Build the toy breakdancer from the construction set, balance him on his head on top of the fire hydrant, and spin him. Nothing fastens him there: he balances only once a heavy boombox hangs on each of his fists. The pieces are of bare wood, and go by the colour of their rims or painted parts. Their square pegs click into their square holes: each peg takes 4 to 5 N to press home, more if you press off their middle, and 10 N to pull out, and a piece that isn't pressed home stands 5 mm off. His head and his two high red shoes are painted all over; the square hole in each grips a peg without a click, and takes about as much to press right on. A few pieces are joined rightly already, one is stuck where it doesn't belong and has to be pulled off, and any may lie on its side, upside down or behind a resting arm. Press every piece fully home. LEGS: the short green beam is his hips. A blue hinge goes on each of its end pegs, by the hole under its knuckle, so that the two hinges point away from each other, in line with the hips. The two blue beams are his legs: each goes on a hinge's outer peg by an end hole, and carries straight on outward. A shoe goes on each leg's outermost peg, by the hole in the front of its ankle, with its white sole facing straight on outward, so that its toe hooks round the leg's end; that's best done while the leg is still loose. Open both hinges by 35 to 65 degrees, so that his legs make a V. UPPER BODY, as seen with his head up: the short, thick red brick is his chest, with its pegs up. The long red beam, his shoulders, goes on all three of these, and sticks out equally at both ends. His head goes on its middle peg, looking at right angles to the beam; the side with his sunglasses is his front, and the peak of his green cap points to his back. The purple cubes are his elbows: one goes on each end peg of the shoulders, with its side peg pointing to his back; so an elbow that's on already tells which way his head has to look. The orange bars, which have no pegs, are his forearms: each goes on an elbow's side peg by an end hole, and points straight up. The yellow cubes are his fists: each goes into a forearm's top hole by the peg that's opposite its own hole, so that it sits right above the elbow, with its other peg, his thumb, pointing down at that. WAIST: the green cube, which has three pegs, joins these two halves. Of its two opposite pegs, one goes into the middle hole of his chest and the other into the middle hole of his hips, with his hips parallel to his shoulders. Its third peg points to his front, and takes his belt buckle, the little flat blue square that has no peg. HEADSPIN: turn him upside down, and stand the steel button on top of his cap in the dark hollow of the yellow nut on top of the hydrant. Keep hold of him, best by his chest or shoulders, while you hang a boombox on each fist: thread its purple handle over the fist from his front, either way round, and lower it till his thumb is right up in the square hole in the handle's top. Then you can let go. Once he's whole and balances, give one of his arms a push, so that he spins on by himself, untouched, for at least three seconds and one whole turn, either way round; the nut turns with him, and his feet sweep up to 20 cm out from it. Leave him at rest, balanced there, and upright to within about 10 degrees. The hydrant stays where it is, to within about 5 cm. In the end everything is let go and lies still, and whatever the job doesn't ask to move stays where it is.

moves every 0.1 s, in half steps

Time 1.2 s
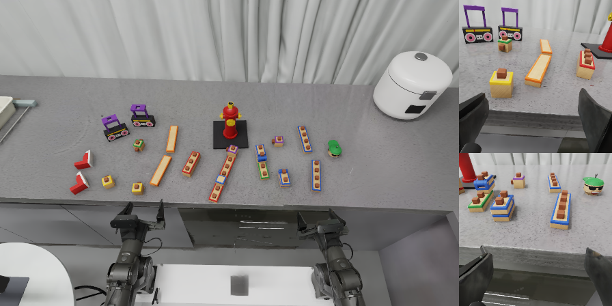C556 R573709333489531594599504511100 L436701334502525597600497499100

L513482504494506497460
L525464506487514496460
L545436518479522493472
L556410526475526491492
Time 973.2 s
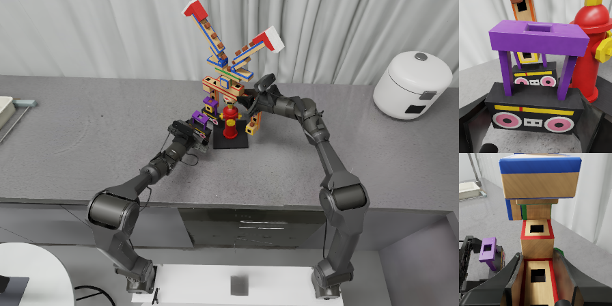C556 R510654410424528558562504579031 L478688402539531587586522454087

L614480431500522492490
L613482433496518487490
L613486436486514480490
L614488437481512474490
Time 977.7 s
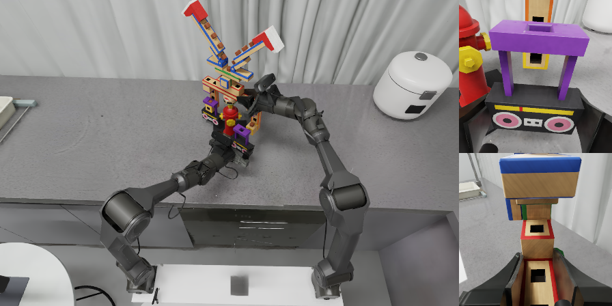C556 R510654410424528558562504579031 L514689387557537573580496440087

L500512497
L499510496
L497508497
L499508499
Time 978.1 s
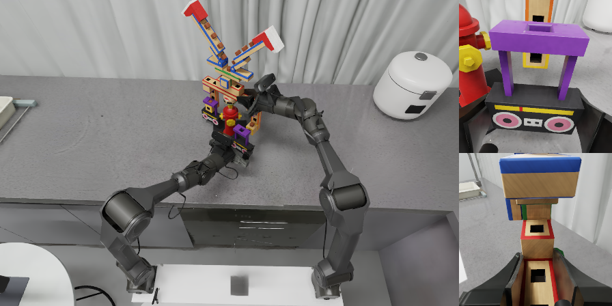C556 R510654410424528558562504579031 L514689387556538573580495441087

L499508496
L499508496
L499508499
L499508499
L497508497
L497508497
L499508499
L499508499
L497508497
L497508497
L499508499
L499508499
L499508499
L499508499
L497508497
L497508497
L499508499
L499508499
L499508499
L499508499
L499508499
L507508507
L514510517501502501490
L514504517
L515496519
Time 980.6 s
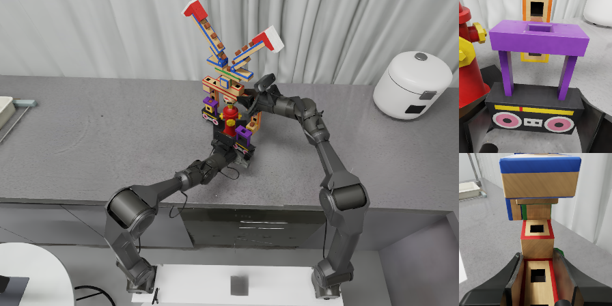C556 R510654410424528558562504579031 L516693389556540572580497440087

L514488523
L514486523504498496490
L508488517
L507490516
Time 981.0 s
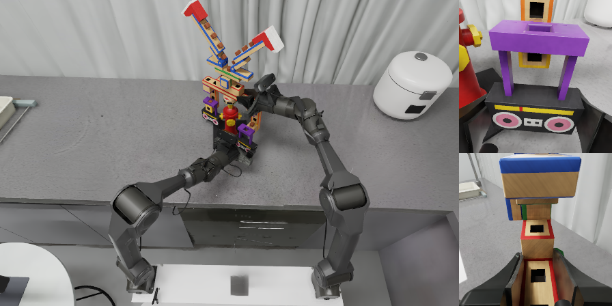C556 R510654410424528558562504579031 L518693391556539573580497440087

L508486514
L510484516
L508484514
L508484514
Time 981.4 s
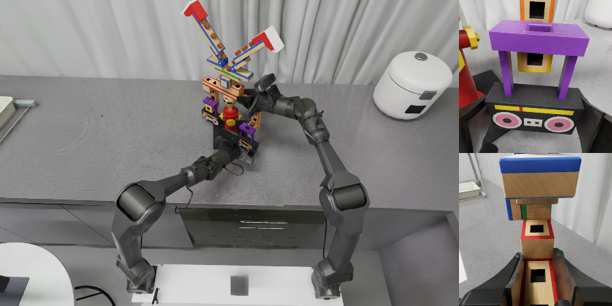C556 R510654410424528558562504579031 L520694393556539573580497440087

L505486511
L503484509
L500482506
L499482504
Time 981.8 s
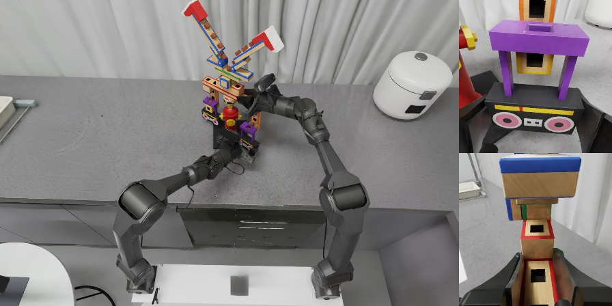C556 R510654410424528558562504579031 L520694394556539573580497440087

L499482504
L499482504
L499482504
L499482504
L499482504
L499482504
L499482504
L499482504
L499484504
L499486501
L499488501
